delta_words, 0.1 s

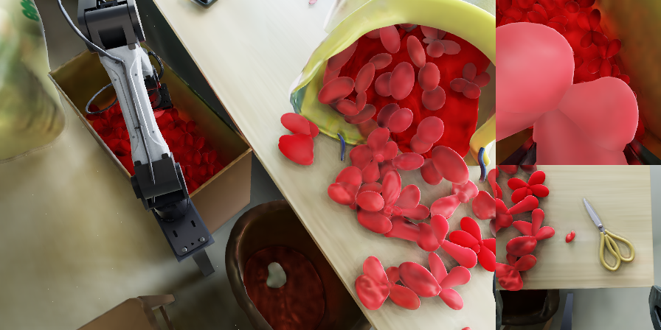R 337 440 -43, 40 88 25, 53 0 -85, 98. L -273 937 621, -10 94 31, 95 1 30, 48. Camera 753, 0 91 42, 100 0 0

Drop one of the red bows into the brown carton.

R right 0 L right 0 tipaway 0 close 1
